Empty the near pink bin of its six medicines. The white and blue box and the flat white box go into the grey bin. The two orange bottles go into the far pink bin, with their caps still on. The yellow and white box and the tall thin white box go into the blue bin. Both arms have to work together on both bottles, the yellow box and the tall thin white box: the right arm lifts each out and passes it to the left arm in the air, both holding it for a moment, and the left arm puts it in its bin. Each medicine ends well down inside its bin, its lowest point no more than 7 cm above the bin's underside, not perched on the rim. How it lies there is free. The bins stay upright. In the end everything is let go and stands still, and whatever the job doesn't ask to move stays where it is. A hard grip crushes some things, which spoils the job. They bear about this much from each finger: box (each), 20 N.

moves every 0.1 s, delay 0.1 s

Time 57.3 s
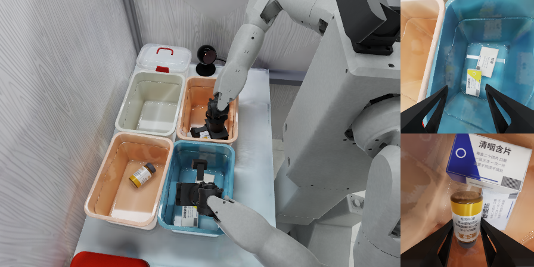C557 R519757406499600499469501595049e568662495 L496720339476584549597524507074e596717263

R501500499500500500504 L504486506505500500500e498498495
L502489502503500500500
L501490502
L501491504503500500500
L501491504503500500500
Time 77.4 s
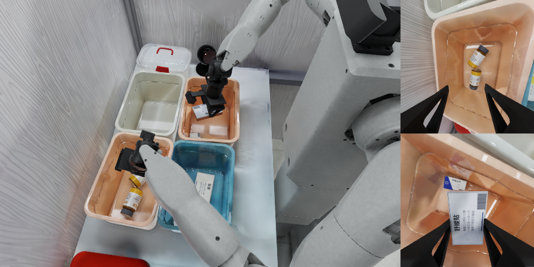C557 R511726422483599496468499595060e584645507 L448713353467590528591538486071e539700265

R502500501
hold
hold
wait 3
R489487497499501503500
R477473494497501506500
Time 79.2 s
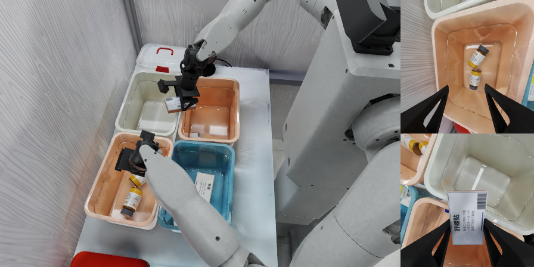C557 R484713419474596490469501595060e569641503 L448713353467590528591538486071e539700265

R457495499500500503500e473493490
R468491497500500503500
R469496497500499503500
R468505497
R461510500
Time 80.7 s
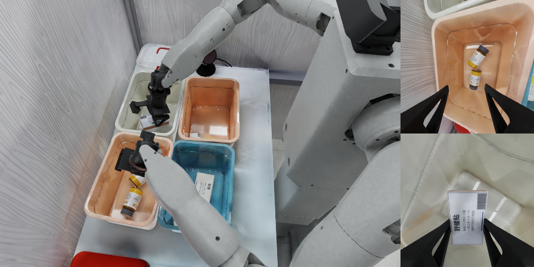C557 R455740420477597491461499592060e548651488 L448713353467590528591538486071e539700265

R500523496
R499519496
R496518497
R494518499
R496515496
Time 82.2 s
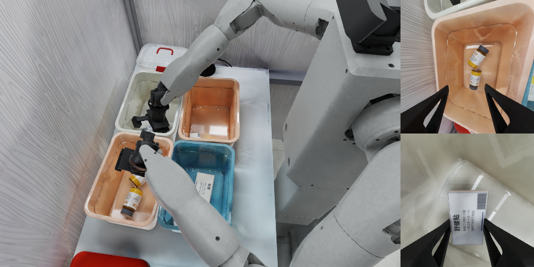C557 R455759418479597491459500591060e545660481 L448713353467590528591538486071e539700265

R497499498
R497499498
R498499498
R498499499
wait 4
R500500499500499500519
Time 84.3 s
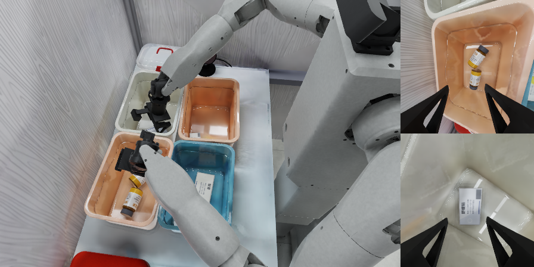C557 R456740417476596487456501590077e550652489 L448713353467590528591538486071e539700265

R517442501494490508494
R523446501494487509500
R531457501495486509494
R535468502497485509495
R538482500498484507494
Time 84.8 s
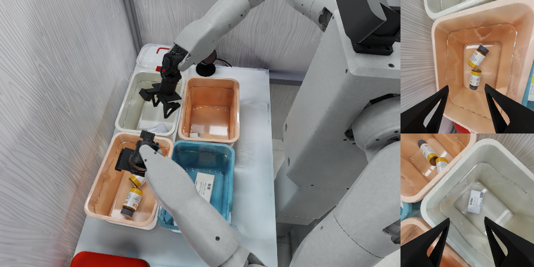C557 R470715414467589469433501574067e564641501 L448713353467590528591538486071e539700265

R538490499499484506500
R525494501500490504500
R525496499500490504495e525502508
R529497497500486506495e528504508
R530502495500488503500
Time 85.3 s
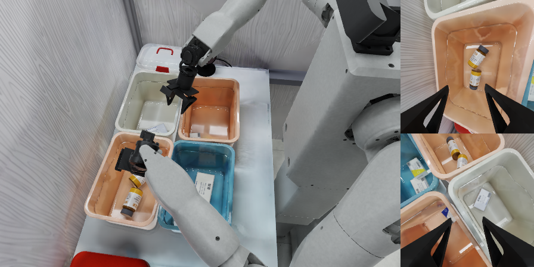C557 R484712412467586461418494556060e576638506 L448713353467590528591538486071e539700265

R537513498501488500500
R531510497502485504500
R521502495501489503500
R519509497502490502500e512508501
R519518494503485504500e509513499
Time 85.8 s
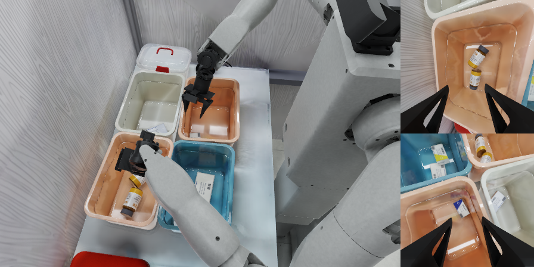C557 R495716411472586458409490541060e583639508 L448713353467590528591538486071e539700265

R521520493502487503500e509513499
R524533492501489499500
R514534491501489501500
R505533491502488502500
R502534489502490501500
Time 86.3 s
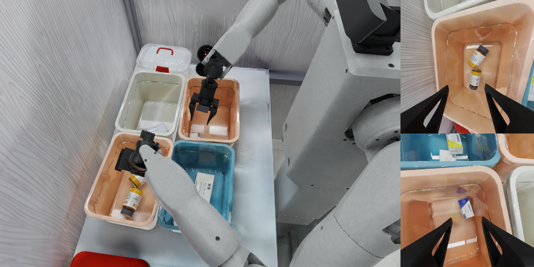C557 R502731407478587455403484517060e583645506 L448713353467590528591538486071e539700265

R501533490501493501500e492526490
R500530492501495501500e497526491
R502528493501495500500e498523491
R505522496500497499500
R504515494
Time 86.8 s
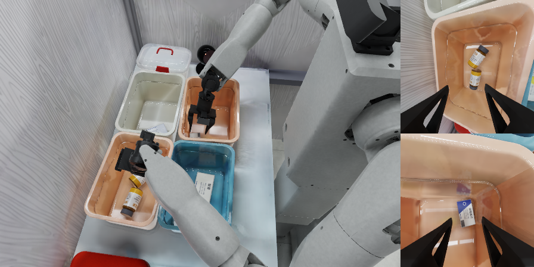C557 R503744405481587455402484510060e580653503 L448713353467590528591538486071e539700265

R499511496
R496511499
R497509497
R499509497
R499509498
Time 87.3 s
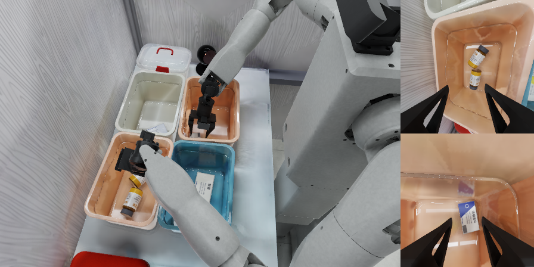C557 R501747404481587454402483510060e579656502 L448713353467590528591538486071e539700265

R499508498e501510496
R500508498e501510496
R502508498
R502505498
hold
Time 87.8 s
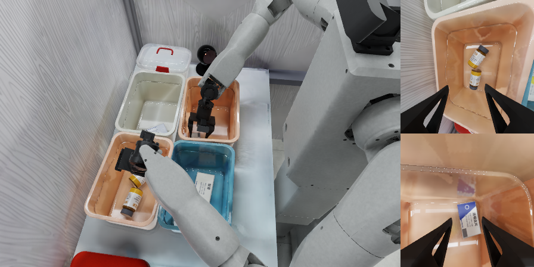C557 R500750404480587454402483510060e578659500 L448713353467590528591538486071e539700265

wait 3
R498507499501498499500
R497515498502497499500
R495518498
R497517497
R497514499
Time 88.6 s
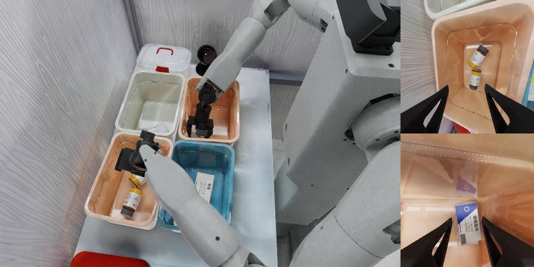C557 R499756403482588455402484507060e576661499 L448713353467590528591538486071e539700265

R498513500
R499507500
R499503500
R502501501500498498500
R505500502500497496500
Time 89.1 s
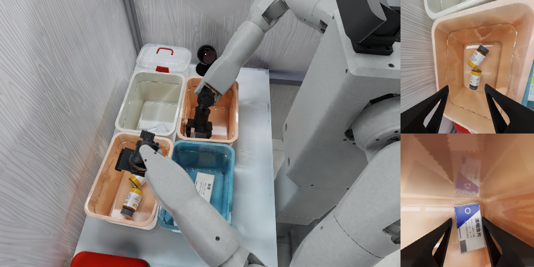C557 R499760403485588455401486505060e575663497 L448713353467590528591538486071e539700265

R509499503501494494500e499501499
R508496503501493493500e498500499
R503497502501496496500
R503499501501496497500
R506499501501495495500
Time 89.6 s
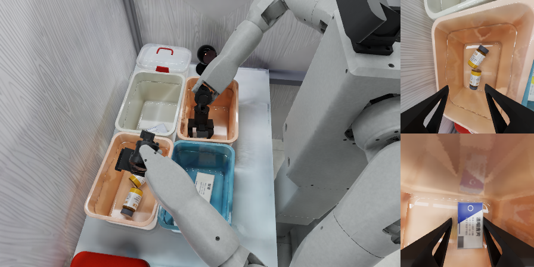C557 R504759404499590456400496496060e574662497 L448713353467590528591538486071e539700265

R505497502501494495500
R501497502501496498500
R498500501
R498504500
R499505500
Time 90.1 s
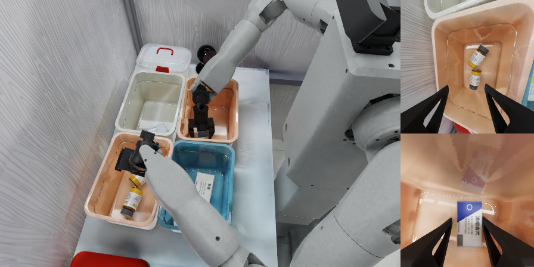C557 R504759405504590457400500491060e572662497 L448713353467590528591538486071e539700265

R499504499e502506498
R499502499500500500495e503505498
R502502499499500499495
R502501500500500499492
R500500501500500500492
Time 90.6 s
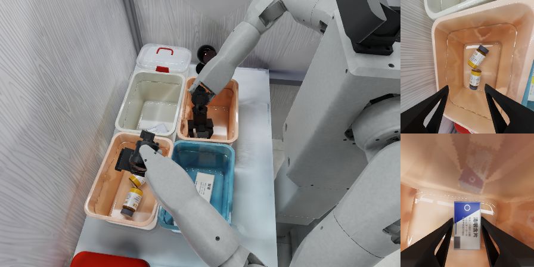C557 R504760405503590456400499491051e572664496 L448713353467590528591538486071e539700265

R500500500500500500492
R500500500500501500492
R499499500500501500495
hold
hold
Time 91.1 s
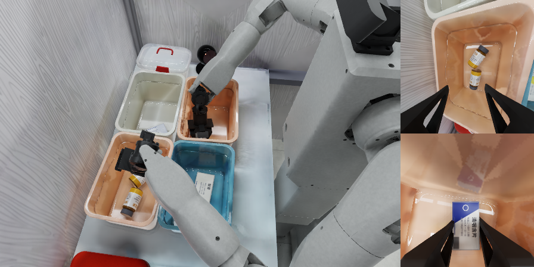C557 R504760405503590457400499491043e573662497 L448713353467590528591538486071e539700265

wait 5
R500489503
R500478505
R500462511
R497452518
R496445523502501502500
R498445525503501502500
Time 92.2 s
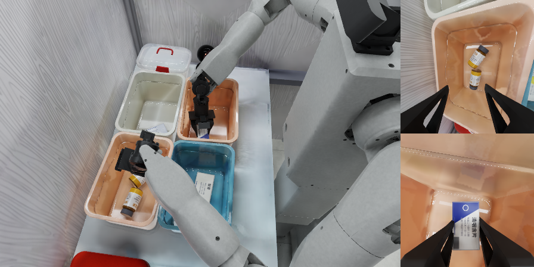C557 R505743410504590457400500491043e577655501 L448713353467590528591538486071e539700265

R496449525
R492453525502500502500
R493472516
R496489506
hold
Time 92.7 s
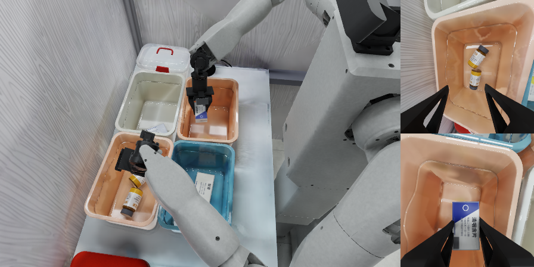C557 R503725419502592460400498492043e582645506 L448713353467590528591538486071e539700265

R502501498
R501500498
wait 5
R491486508
R483473516
R466466523
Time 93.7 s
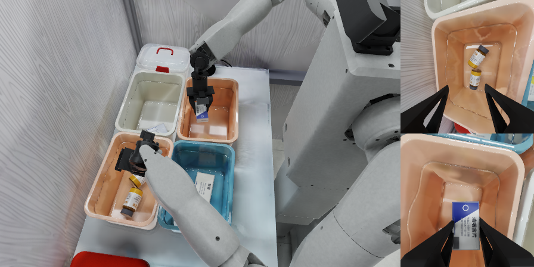C557 R501720421505591460401501490043e580644506 L448713353467590528591538486071e539700265

R453466529501503502500
R455480526501503501500
R460490517
R464495513501500501500
R477497509
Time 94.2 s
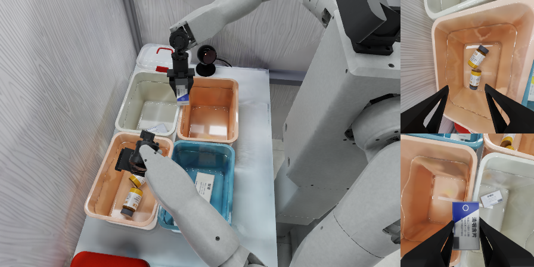C557 R483713431503592461400500493043e575643505 L448713353467590528591538486071e539700265

R477502510
R472506513501500500500
R464510517503501501500e479513488
R476505509e486510491
R483513506
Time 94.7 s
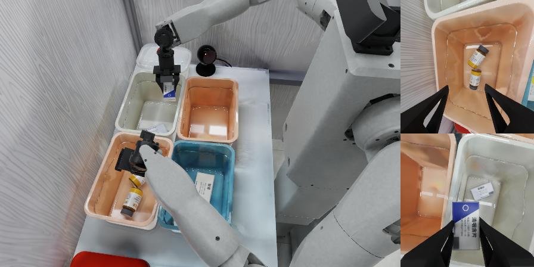C557 R469715437500593464400497493043e566647500 L448713353467590528591538486071e539700265

R484525509502499499500
R478530515503500499500
R485517506
R489519504501500500500
R489527507502500500500
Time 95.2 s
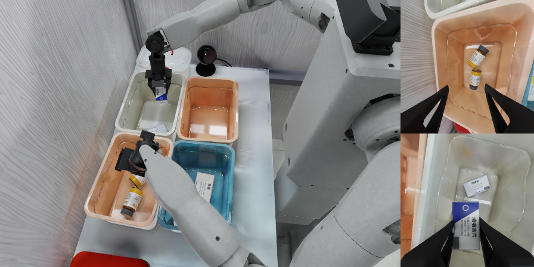C557 R462726441501594467400499492043e560651496 L448713353467590528591538486071e539700265

R487537511504500500500
R494525504
R495523500
R493529502501500500500
R491535506503501500500
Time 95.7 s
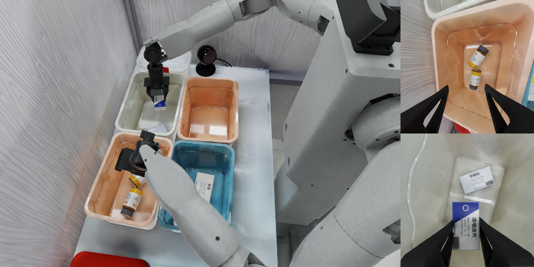C557 R457740444501596470400499492043e556656492 L448713353467590528591538486071e539700265

R498525501
R501522498e498514491
R499520499e499514492
R498520500
R501519498
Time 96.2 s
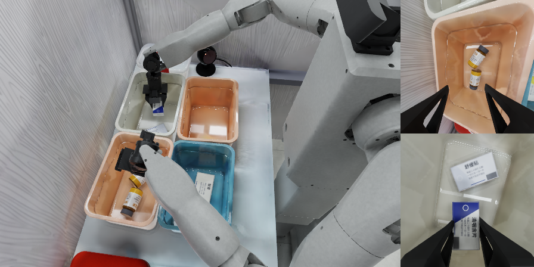C557 R457751443502596471400499492043e554661488 L448713353467590528591538486071e539700265

R501513499
R500510500
R499508502
R500509501
R501509500
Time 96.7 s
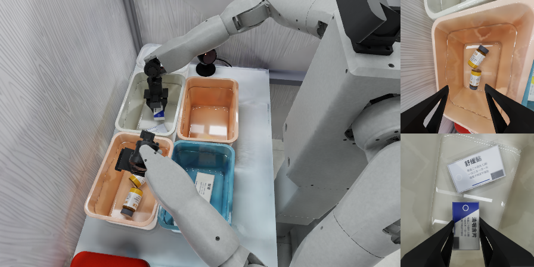C557 R457755442502596471400499492043e553664486 L448713353467590528591538486071e539700265

R501509500
R500509501
R499506501
R500503502
hold
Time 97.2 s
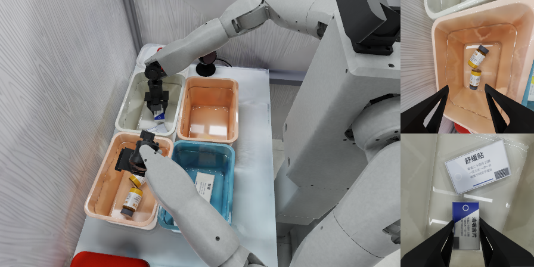C557 R457758442502596471400500492043e553665485 L448713353467590528591538486071e539700265

hold
R500501502
R500500502
R500500502
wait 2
R500500501500500500518
R500500501500500500518
R500500501500500500511
hold
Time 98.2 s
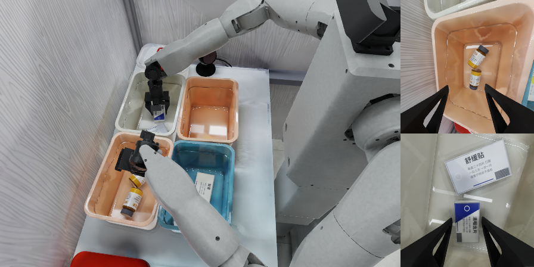C557 R457758442502596471400499492060e553665485 L448713353467590528591538486071e539700265

hold
hold
R500488502
R500476503
R501460505499500502500
R497446508499501505500
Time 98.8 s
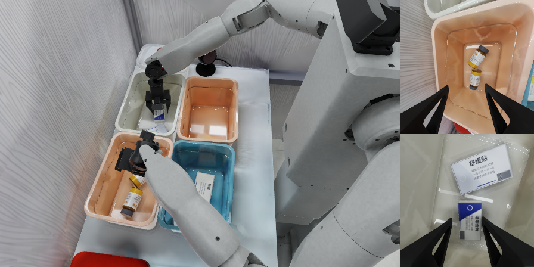C557 R458749442501596471400498490060e557661490 L448713353467590528591538486071e539700265

R500441506496502511500
R505444503494503516500
R512453502494504517500
R517462502494504516500
R517467500494503515500
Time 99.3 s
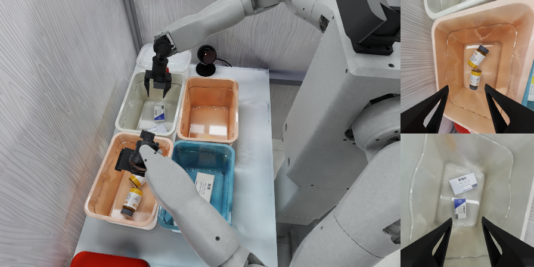C557 R458725442475589463404471496060e570652500 L448713353467590528591538486071e539700265

R516468499494502514500
R512471499495502513500e533489513
R511475499496502511500e528491510
R510491499498501505500
R508502499
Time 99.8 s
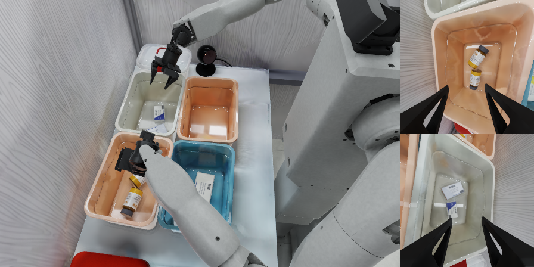C557 R463711442455579458413451503060e584646507 L448713353467590528591538486071e539700265

R502501499
hold
hold
hold
hold
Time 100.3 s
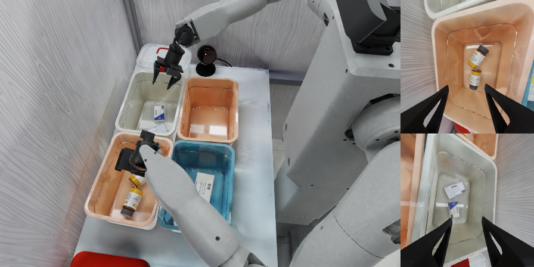C557 R463711442455579458412452503060e585646507 L448713353467590528591538486071e539700265

hold
hold
hold
hold
hold
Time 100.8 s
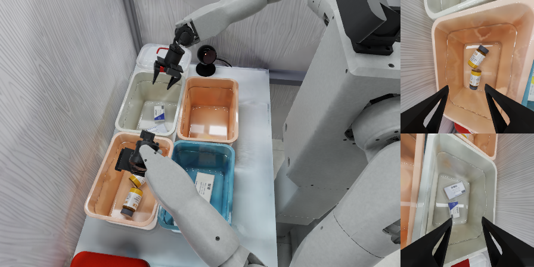C557 R463711442455579458412452503060e585646507 L448713353467590528591538486071e539700265

hold
hold
hold
hold
hold
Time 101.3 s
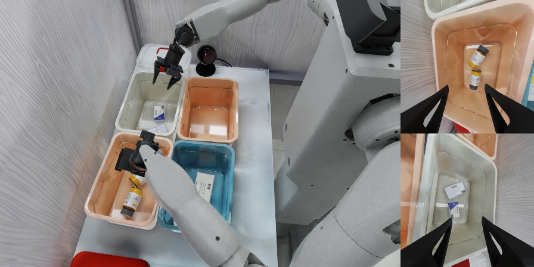C557 R463711442455579457412452503060e585646507 L448713353467590528591538486071e539700265

done
